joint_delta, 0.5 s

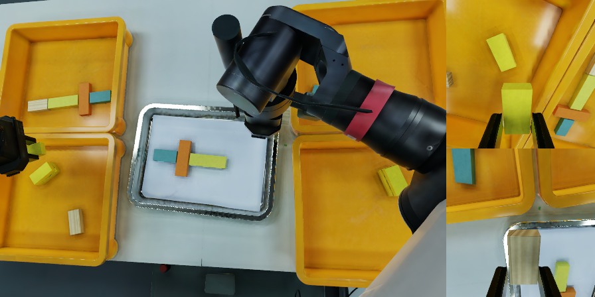R joints -57 -55 47 -107 -59 88 66, 327 -189 120, 0 0 -100, -99 13 0, 29. L joints -35 89 -43 -119 68 62 -67, 253 341 120, 0 0 -100, 94 33 0, 28. Camera 154 -198 720, 17 16 -97, 3 -99 -15

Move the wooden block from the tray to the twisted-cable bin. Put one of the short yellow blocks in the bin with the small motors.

R611336392602391400283471 L325317477622483656673472
